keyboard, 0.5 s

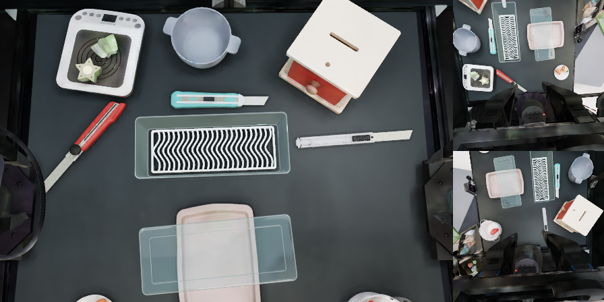R 246 411 24, -43 90 0, 0 0 100, 54. L -250 415 22, 41 91 0, 2 -1 -100, 54. Camera 697, -1 99 16, 100 1 0

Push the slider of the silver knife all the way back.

R> a7 f30 w21 i2 q19 l5
